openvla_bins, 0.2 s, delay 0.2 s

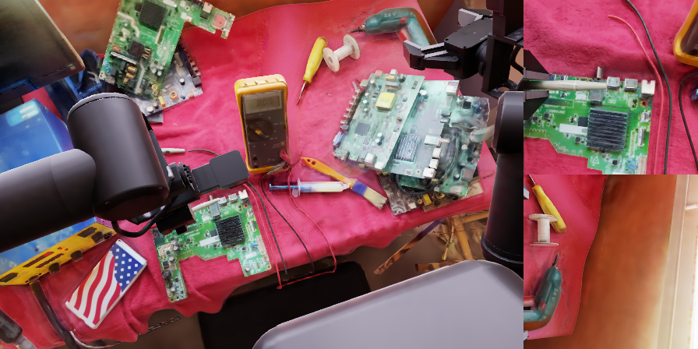R 277 -244 683, -44 -55 71, 85 -50 13, 107. L -142 70 719, -1 25 97, 40 89 -23, 10. Camera 776, 0 -26 -97

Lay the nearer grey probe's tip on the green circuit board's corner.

128 128 128 128 128 128 255 140 145 123 130 127 123 0
